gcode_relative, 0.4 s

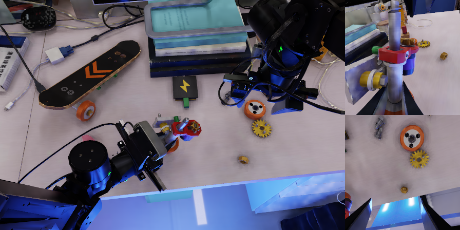R 340 -186 135, 1 4 -100, -31 -95 -4, 64. L 317 -1 75, 50 -84 -19, -86 -47 -19, 18. Camera 77 17 605, 49 -5 -87, -11 -99 0

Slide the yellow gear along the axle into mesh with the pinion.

T1 G91 G1 X2.5 Y-27.2 Z-36.0 A-1.4 B1.1 C-4.9 S62.4
T2 G91 G1 X0.6 Y0.3 Z0.3 A0.0 B-0.1 C0.2 S0.0
